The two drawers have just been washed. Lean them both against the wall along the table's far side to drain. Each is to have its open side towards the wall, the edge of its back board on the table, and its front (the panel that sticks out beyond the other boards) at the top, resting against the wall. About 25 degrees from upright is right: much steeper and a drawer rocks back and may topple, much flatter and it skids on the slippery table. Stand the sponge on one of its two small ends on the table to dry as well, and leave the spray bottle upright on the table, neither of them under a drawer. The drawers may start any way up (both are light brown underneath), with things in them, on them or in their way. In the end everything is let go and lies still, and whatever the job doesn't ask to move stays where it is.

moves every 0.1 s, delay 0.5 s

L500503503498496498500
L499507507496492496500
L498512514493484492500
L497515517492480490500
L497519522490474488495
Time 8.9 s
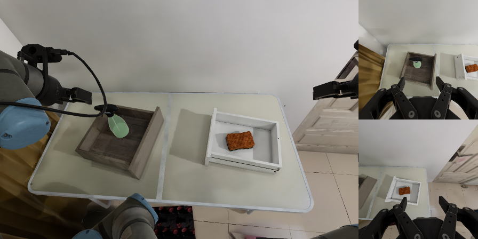C555 R594606339502586551600500497087 L415611349504588547600499494088

L497522524488472488495
L497523526487469489493
L497523526487468489500
L497523526487467491495
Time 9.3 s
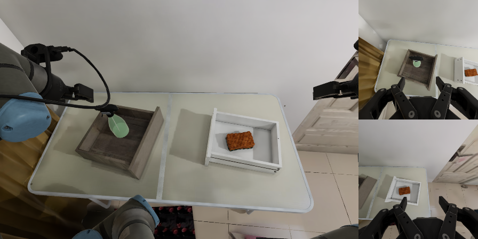C555 R594606339502586551600500497087 L415615352504590543599492507088

L496523526487468491500
L497524525486468493495
L497524525486467494500
L497523525486467496495
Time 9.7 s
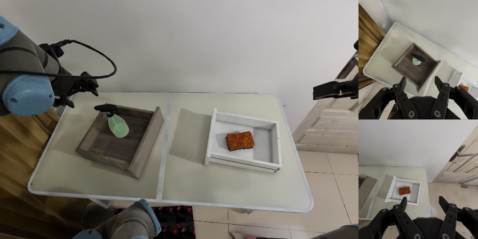C555 R594606339502586551600500497087 L414623360505595530588482543081

L496523525487467497500
L497520522489472498500
L498517519491476499500
L499511513493484499500
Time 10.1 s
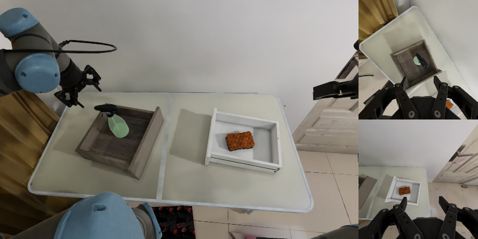C555 R594606339502586551600500497087 L413631369506599516561484578076

L499508510495488500500
L499504505498494500500
L500502503
hold
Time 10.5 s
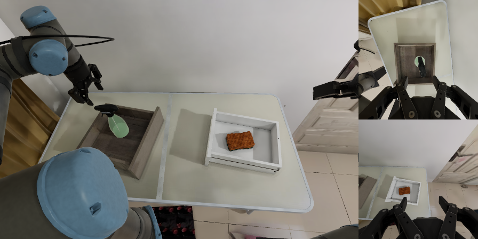C555 R594606339502586551600500497087 L411640379506600501522498597073

hold
hold
L501511500
L501522500500498500500
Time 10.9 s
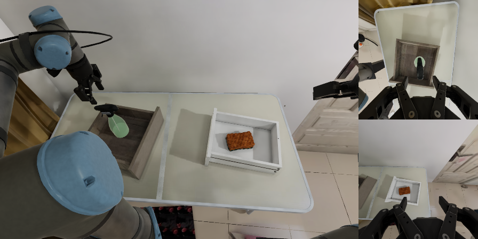C555 R594606339502586551600500497087 L411642381506600497512502599073

L502534499
L502538500
L502536499
L501532500
L501524500
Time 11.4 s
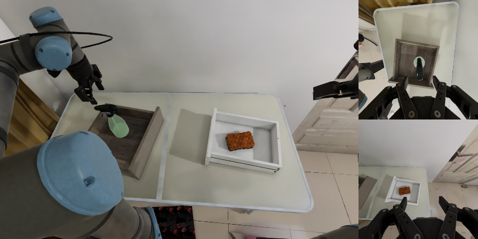C555 R594606339502586551600500497087 L411646381506600498511501599073

L501521500
L501511500
L500505500
hold
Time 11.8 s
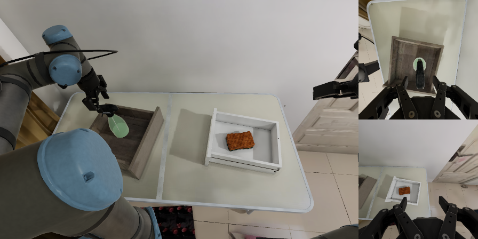C555 R594606339502586551600500497087 L412657381506600498510501599073

hold
L500500500500499500460
L500500500500499500460
L500500500500499500460
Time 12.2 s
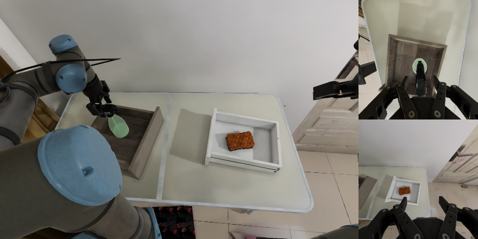C555 R594606339502586551600500497087 L412663381506600498510502599073

L500500500500500500460
L500500500500500500464
L500500500500500500471
L500500500500500500473
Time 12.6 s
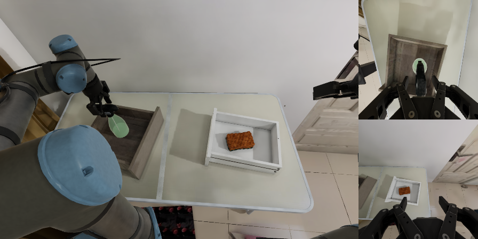C555 R594606339502586551600500497087 L412663381506600498510502600062

L500500500500500500473
L500489500500500500473
L500479500
L499461501
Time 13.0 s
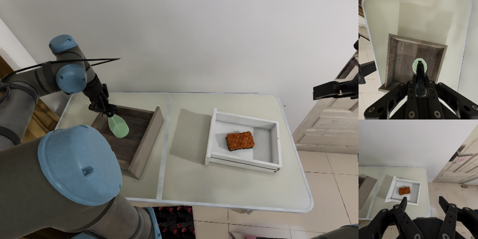C555 R594606339502586551600500497087 L412663381506600498509502600028

L498452500
L483446501
L468448501
L446470502501501502490
L436492502
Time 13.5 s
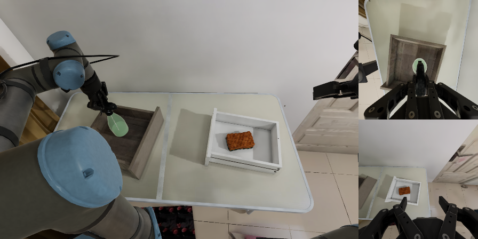C555 R594606339502586551600500497087 L412659381507600497509502600028

L430510501501501503490
L430512502
L431515502501501502490
L430515502501501502490
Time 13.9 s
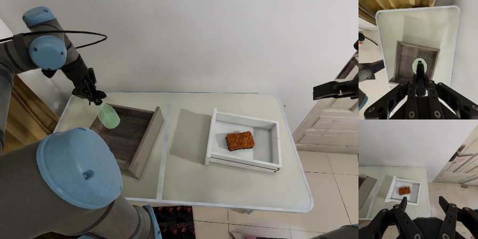C555 R594606339502586551600500497087 L405641381506600498509502600028

L432516502
L433518502501501503490
L446526502
L458533501
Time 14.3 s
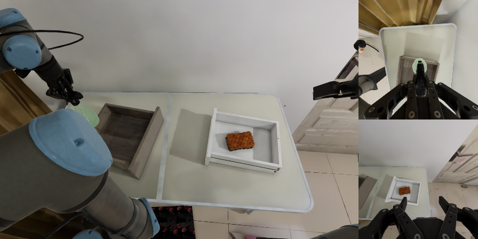C555 R594606339502586551600500497087 L380643381504600499510501599028

L476538500
L486540500
L495533500
L498527499
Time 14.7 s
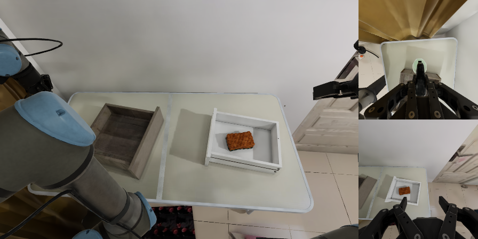C555 R594606339502586551600500497087 L356649382501600500511500599028

L499514499
L500507499
hold
hold
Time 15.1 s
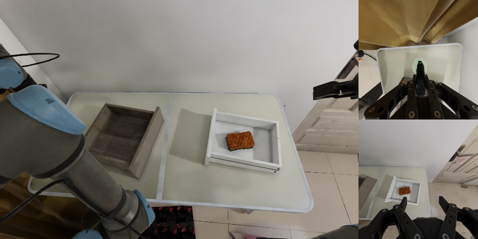C555 R594606339502586551600500497087 L347664382501600500512500599028

hold
L499501500
L499502500
L499502500
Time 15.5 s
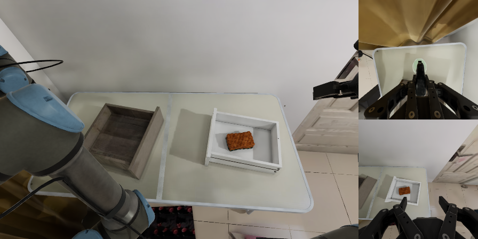C555 R594606339502586551600500497087 L347668382501600500512500599028

L500503499
L500503500
L500503500
L500502500
L500502500
L500502500
L500502500
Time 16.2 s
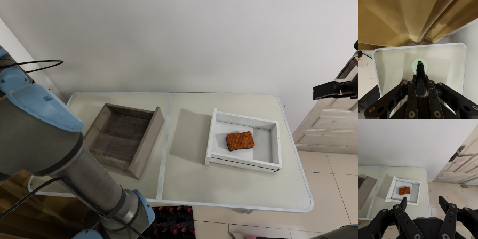C555 R594606339502586551600500497087 L347668382500600500512500599028

L500503500
L500500500
hold
L500499500
